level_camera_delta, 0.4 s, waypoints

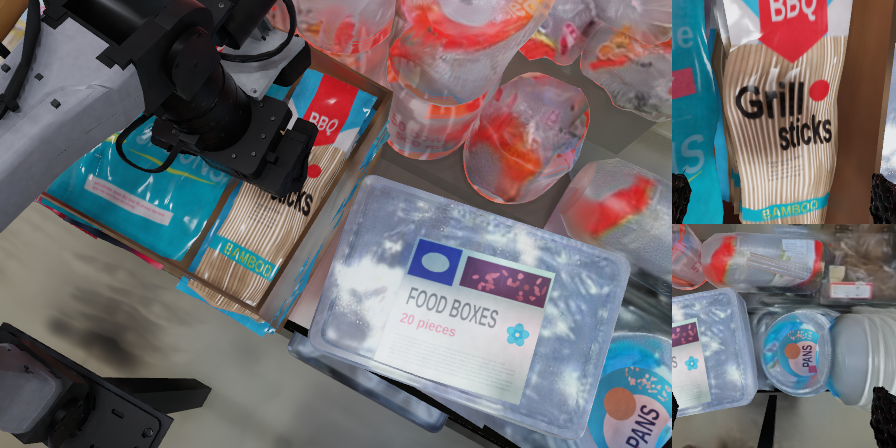R 299 476 -24, 22 88 42, 87 2 -50, 94. L -70 634 195, 24 96 -10, 86 -26 -43, 89. Camera 899, 0 98 21, 100 0 0

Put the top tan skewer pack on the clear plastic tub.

L514567486497500500499
